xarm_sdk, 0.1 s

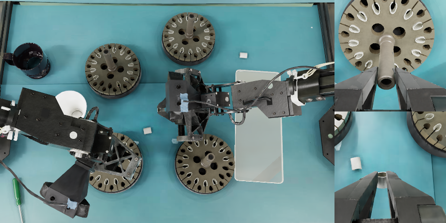R 55 10 77, 9 72 -69, 99 2 15, 8. L -55 126 109, 1 1 -100, 44 90 1, 16. Camera -157 6 797, 28 -1 -96, 0 -100 1
right.set_servo_cartesian([55.0, 9.7, 77.4, 167.9, -45.1, 100.0])
right.set_gripper_position(102)
left.set_servo_cartesian([-55.3, 125.9, 109.1, 179.3, 0.2, 153.9])
left.set_gripper_position(216)

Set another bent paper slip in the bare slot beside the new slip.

right.set_servo_cartesian([31.1, 53.8, 93.1, 168.4, -53.2, 105.1])
right.set_gripper_position(0)
left.set_servo_cartesian([-55.2, 125.9, 109.2, 179.3, 0.3, 154.0])
left.set_gripper_position(0)
